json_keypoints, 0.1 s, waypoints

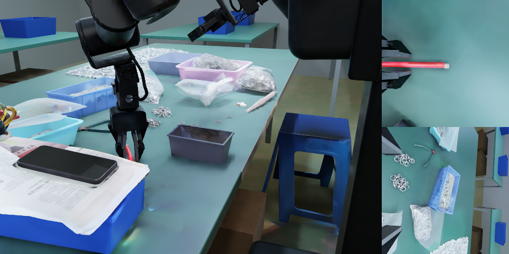R 358 -223 250, 80 11 -59, 14 -99 0, 107. L 368 184 14, 0 0 -100, -80 -60 0, 24. Camera -43 894 389, 32 -88 -35, -94 -34 0
{"right": {"points": [262.2, -236.7, 320.4, 349.5, -160.7, 249.6, 366.9, -286.1, 249.6]}, "left": {"points": [367.8, 184.7, 134.2, 350.2, 171.2, 14.3, 385.3, 197.4, 14.2]}}

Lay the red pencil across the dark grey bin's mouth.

{"left": {"points": [367.6, 183.0, 134.1, 359.6, 176.6, 14.1, 375.7, 188.6, 14.1]}}
